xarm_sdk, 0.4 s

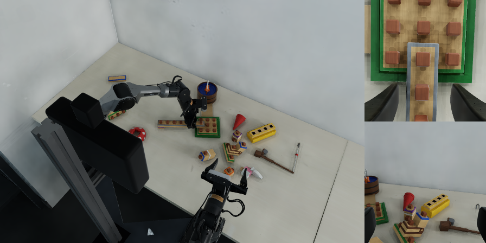R 186 -273 226, 99 12 -5, 13 -99 5, 98. L 413 9 49, 14 -23 -96, -87 -50 -1, 49. Camera -346 -411 1176, 51 33 -79, 53 -85 -1
right.set_servo_cartesian([186.2, -273.1, 225.9, 133.0, -85.8, 54.3])
right.set_gripper_position(850)
left.set_servo_cartesian([413.2, 8.8, 49.0, -179.6, -15.6, -60.1])
left.set_gripper_position(423)

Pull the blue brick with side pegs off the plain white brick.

left.set_servo_cartesian([358.0, -15.0, 93.0, -182.0, -21.6, -59.8])
left.set_gripper_position(493)
